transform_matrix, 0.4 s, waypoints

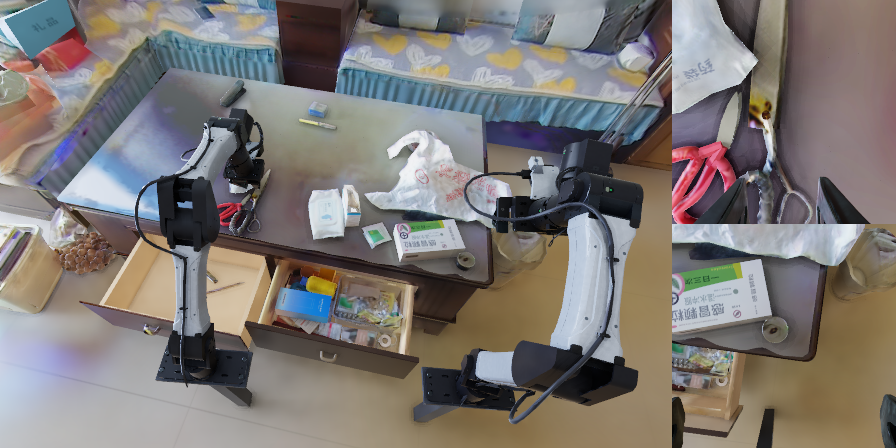R 269 -351 629, 47 0 -88, 3 -100 2, 98. L 486 285 418, 17 -6 -98, -5 -100 5, 35. Camera -177 10 1217, 57 2 -82, 7 -100 3
right matrix: 0.883 0.025 0.469 0.269 0.031 -1.000 -0.004 -0.351 0.469 0.019 -0.883 0.629; gripper: 0.098
left matrix: 0.984 -0.046 0.174 0.486 -0.037 -0.998 -0.055 0.285 0.177 0.048 -0.983 0.418; gripper: 0.035

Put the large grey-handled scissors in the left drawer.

right matrix: 0.883 0.026 0.469 0.269 0.031 -1.000 -0.004 -0.351 0.469 0.018 -0.883 0.630
left matrix: 0.995 -0.045 0.086 0.476 -0.044 -0.999 -0.004 0.292 0.086 0.000 -0.996 0.396
